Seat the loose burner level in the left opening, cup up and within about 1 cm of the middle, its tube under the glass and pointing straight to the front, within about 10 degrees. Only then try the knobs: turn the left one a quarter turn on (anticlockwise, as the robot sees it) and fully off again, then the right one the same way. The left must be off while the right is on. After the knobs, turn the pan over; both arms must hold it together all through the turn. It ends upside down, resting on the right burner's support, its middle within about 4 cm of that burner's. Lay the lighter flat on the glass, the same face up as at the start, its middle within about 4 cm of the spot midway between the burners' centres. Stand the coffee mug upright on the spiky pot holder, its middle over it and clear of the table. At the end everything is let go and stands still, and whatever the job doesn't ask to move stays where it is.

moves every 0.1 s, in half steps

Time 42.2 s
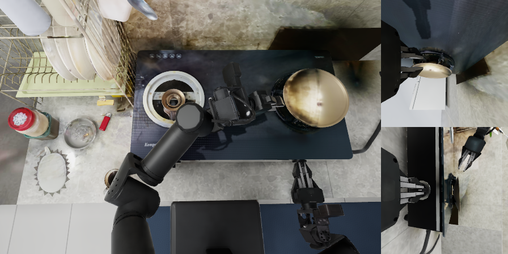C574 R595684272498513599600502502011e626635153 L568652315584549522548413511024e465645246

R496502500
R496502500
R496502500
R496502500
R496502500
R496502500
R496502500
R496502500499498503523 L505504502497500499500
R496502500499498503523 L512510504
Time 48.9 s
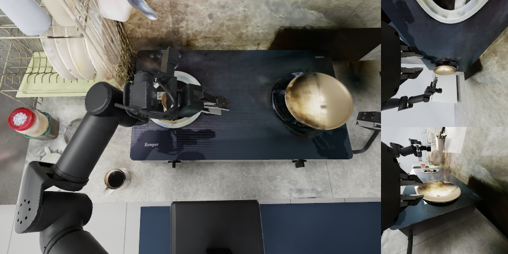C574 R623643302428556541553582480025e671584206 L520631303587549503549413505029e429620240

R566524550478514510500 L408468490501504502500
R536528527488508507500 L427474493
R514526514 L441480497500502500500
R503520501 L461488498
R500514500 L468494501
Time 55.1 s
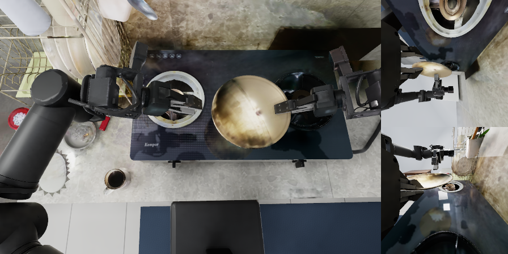C574 R558633303413550500550587501004e657597245 L504625301587549500549413503029e419600236

L515512501
L532524499500502496500
L546534498500502494500
L547534495
L543526494499502496500
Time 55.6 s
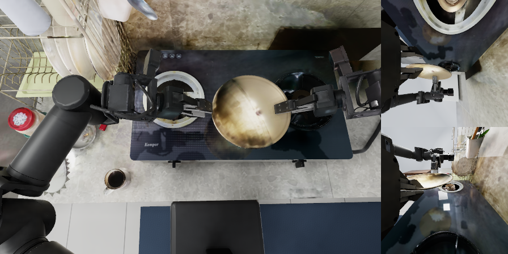C574 R558633303413550500550587501004e657597245 L512631301588547501547412503029e421604238

L542520497
L540520500
L533516498
L526514496
L514508497500500500471
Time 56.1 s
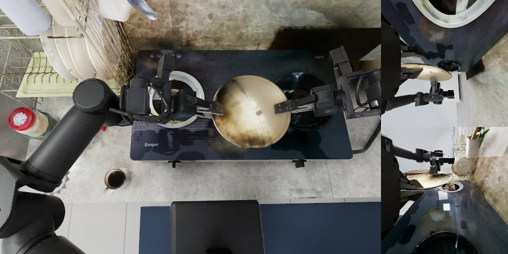C574 R558633303413550500550587501004e657597245 L519635302589546501546411503024e423607240

L507502497500500500471
L504500499500500500482
L500504500
L500504500
L500504500
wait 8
R500494500507500502497 L500500500506500500497
R500490500515500501497 L498496501515500501497
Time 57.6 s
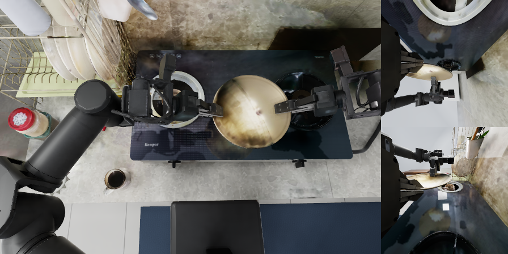C574 R558633304413550502550587504004e658597244 L520635302589546502546411499004e422607239

R499480498530498501497 L498486501530500501497
R499474498543498501497 L498478501544500503497
R499470496549500501497 L498474501548500503497
R498470494551500500497 L498474501550500502497
R498470494552500502497 L499474498550500502497
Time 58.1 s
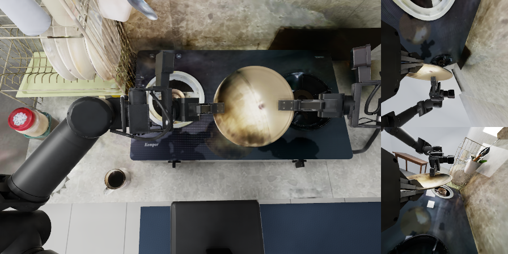C574 R558626304413545521549578538004e663594235 L520628303588542521547419464004e417605231

R498470494550498502497 L499474498550500502497
R498470494549498501497 L499474498549502501497
R498472494551500500497 L499474498549502501497e485500461
R499474492551500500497 L499476496550500502497e488500462
R499474492549500501497 L499476496550500502497
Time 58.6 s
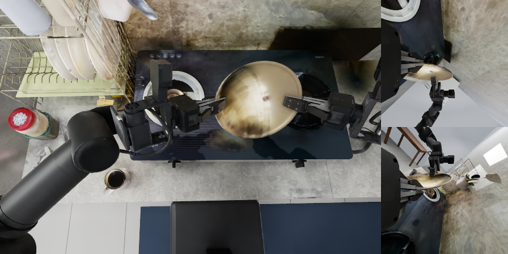C574 R558617304413529539549552570004e668592225 L520620304588528538547445431004e413603222

R498476494549498501497 L499476496548500503497
R498478494549498501497 L499478498548500501497
R500478494549500501497 L499478498548500501497
R500480494548500501497 L499478496548500501497
R500480494548500501497 L499478498548500501497
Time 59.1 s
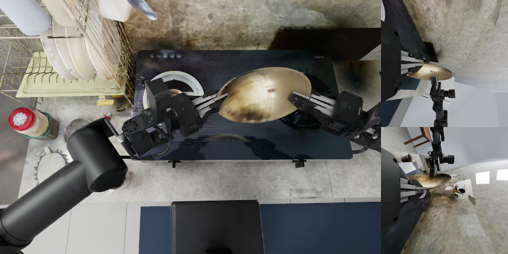C574 R558609304412507547548514587004e669593220 L520611304588509547548484414004e412603217

R500482496548500501497 L499480498548500501497
R499482496548500501497 L500480500548500501497
R499482498550500502497 L501478502548500501497
R500480500550500502497 L501476502548500501498
R500480500548500501497 L501476502547500499498e515548507
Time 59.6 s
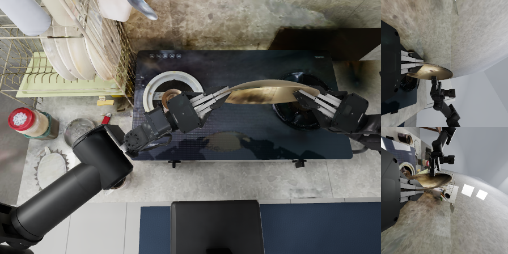C574 R558603303412486546548478585004e668597222 L520604304588490547548522415003e413607217

R500478500549500501497 L501476502549500499498e521554509
R499478498550500502497 L498474501549500499498
R500476500550500502497e484514538 L498470501549500501498
R500474500550502502497e483510539 L501468502549500501498
R499472503552502502497 L501468502551500498498
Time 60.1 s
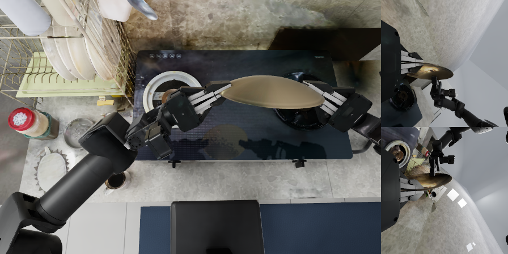C574 R558596302412467535548443566004e665601230 L520597303588471537547558433003e418618221

R500474504552500502497 L501468502551500500498e539554530
R501472504552500502497 L501466502551500500498e544552532
R501472502552500502497 L500466500551500498498
R501472502550500502497 L500466500551500500498
R499470503552500502497 L500464500551500500498
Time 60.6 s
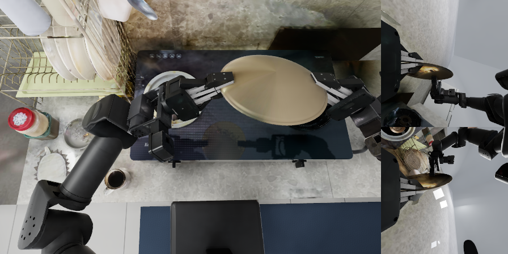C574 R558589301413453513549418529004e658606240 L520588303589457519546584471003e429629230

R500470504550502502497 L500464500551500500498
R501470504549502501497 L500466500549502499498
R501478504535502502497 L502474499536502499498e546514542
R502484506522500502497 L502480499523500500498e534512528
R500494504511500500497 L502490499511500500498
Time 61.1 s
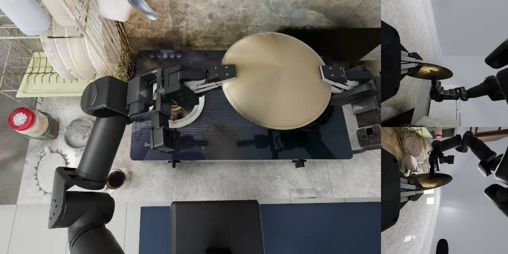C574 R558584301413451497549413502004e654607246 L520583302589454504546589498003e438632240

R500496504 L502494499
hold
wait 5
L502500499500500500532
L502500499500500500532
L500500500500500500524
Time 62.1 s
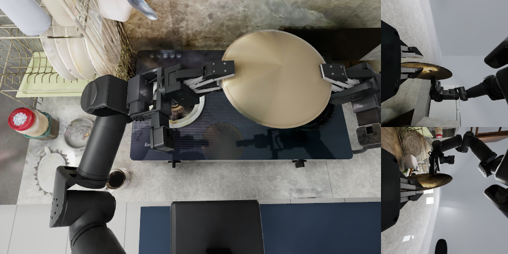C574 R558584302413451497549413501004e653607247 L520582302589454503546589499030e439632241

L500500500500500500507
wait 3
L498500501
L496502501
L477508500
L460514500
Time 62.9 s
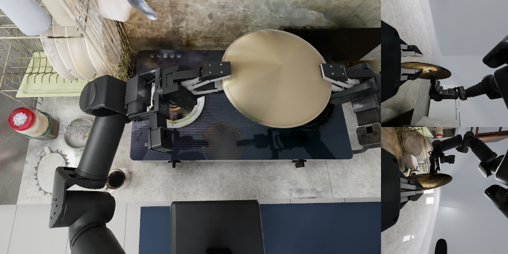C574 R558584302413451497549413501004e653607247 L518583301589454503546589499034e437632239

L437524496487496501500
R502502499 L422532487475492501500
R504504500500504500497 L433538474456488504540
R509508501500506500497 L450538463446486505540
R517512500497512499497 L459540454443488507540e409404372
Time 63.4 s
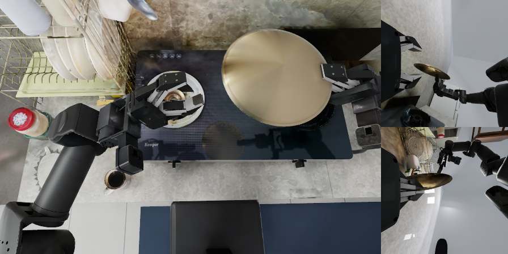C574 R559585302413451500549413499004e655607245 L501590297588459526547585475070e420619220

R524516502497518499497 L459540454441488507540e417346394
R535522502497524497497 L463536458449490506531
R523516498499514496497 L485530471464496507518
R527520498499516496497 L486540469456496508505
R537526503497526497497 L466542461444488504500
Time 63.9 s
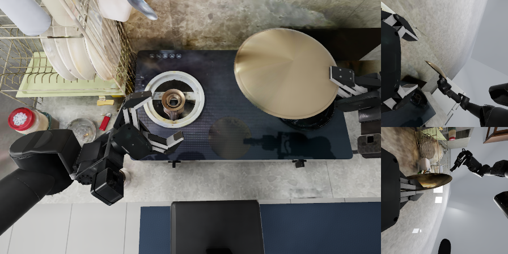C574 R566590304414453518547412492004e662604234 L493597289585477547549569446107e411573211

R551536504496534495497 L455542459440486510500
R549538499496534495497 L452540458439484508500
R547540499493534494497 L450538459440484506500
R542546499493534494497 L450544457440484506500e564410516
R542546499494534496497 L447552456441482507500e566426526
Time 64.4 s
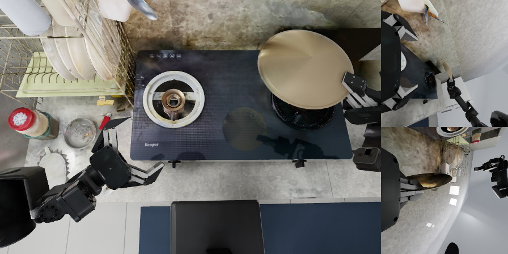C574 R579599307423457546538410481004e669595219 L481607279578510561554536424107e427541215

R537550495494534496497 L443554455443478507500
R533550496494534496497 L441558456443476507500
R528550494494532496497 L437570453443474509500
R528552494494530496497 L433576453444474510500e545488558
R523554493494530496497 L428586450449472511500e526500539
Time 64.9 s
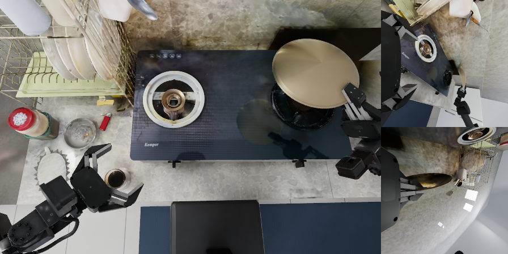C574 R589611308440462570527408473004e671591212 L465623268563545563569503428107e440533229

R521554494494530496497 L424590452454466513500
R517554489496528495497 L425598454459466516500
R515556490497528497497 L425604454463468516500e478516498
R514556491495528498497 L424604458470466516500e462516474
R512556491495528498497 L430596467476466516500
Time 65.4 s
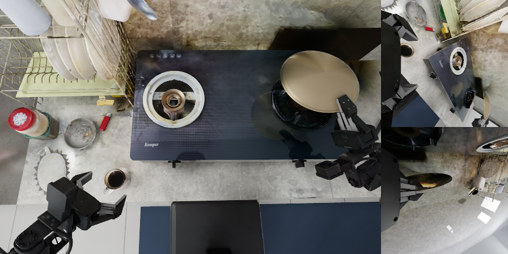C574 R595625307460466585515406470004e670597213 L445649257536573558588494453107e437539233

R512552491495526498497 L432598466476468516500
R510550492495524498497 L435600463474470516500
R509538495497520499497 L443584468477476513500
R506532493497516499497 L454568475483480511500e478528500
R502520495498510501497 L468546482488486507500e483516494
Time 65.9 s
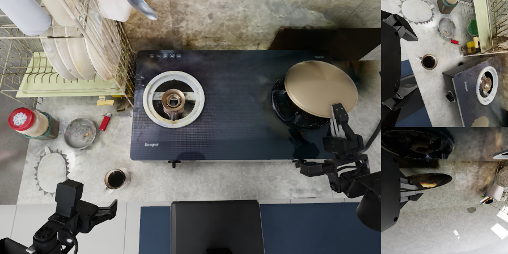C574 R599635307477469592507405470004e668606216 L430670248514586549597498475107e430548235

R499512496498506501497 L481526494495492504500
L491510499
L496504500
hold
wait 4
R500510500500500500508
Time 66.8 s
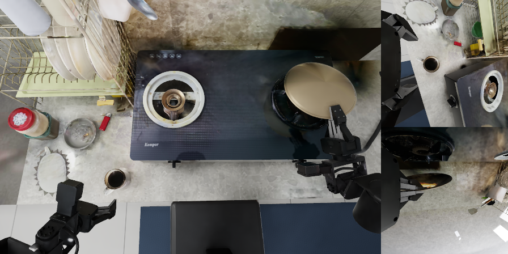C574 R598636306479470593507405470004e667608216 L429672248512587548597499477107e429549235

R501518502
R501532504496500500500
R501538504
R501540502490500497500
R501540502486500497500
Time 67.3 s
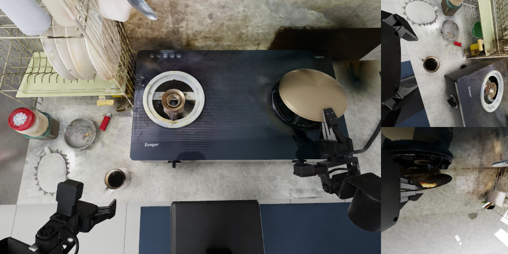C574 R598644307478475594506403476004e666610217 L429672248512587548597499477107e429549235

R502530499481500494500
R504526499476500494500
R505524496474500495500
R504530494470502494508
R503532492470502494500
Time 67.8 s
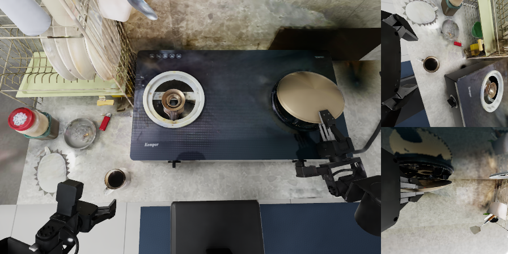C574 R598649307478493597501400493009e667607216 L429672248512587548597499477107e429549235

R503532490470500494508
R504534488470500494500
R506532487470500494508
R504530488475500497500
R505528490482502498508
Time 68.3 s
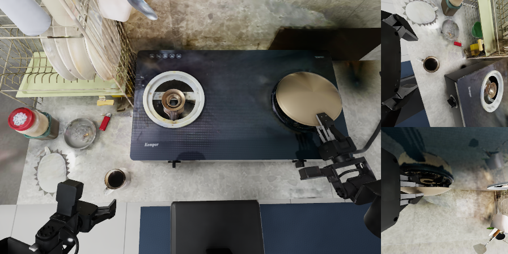C574 R599654305478515596497401515018e669602214 L429672248512587548597499478107e429549235

R503522492489502498500
R502516495493500498508
R501512497
R503510497
R506508498
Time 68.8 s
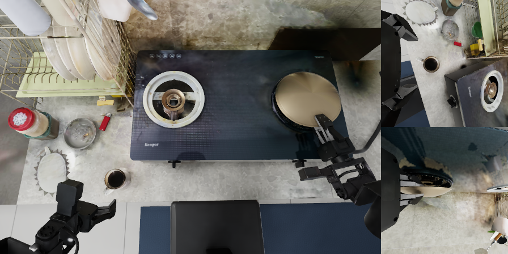C574 R598656304478518596496402518020e669602214 L429672248512587548597499478107e429549235

R506508498
R504508499
R502506499
hold
hold
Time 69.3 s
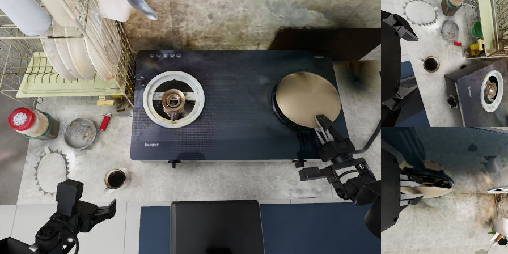C574 R599656304478519596496402519020e669601214 L429672248512587548597499478107e429549235

R500502500500500500514
R500500500500500500506
R498494501
R498494501
R498494501
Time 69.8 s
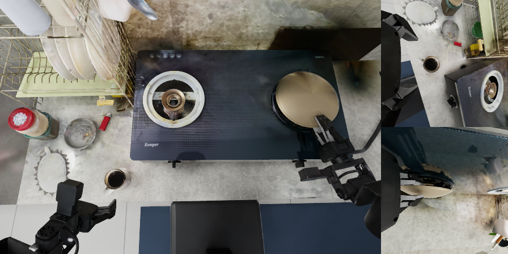C574 R599657304478520595496402520027e669601214 L429672248512587548597499478107e429549235

R498496501
hold
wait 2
R501500491
R504500481
R508502469496500500500
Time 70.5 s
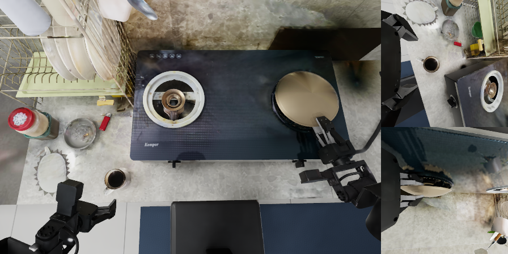C574 R599656302478520596496402519027e669600213 L429672248512587548597499478107e429549235

R510500464
R513494450496502500500
R515492439495502498500
R514484430493500498500
R516476430493500498500
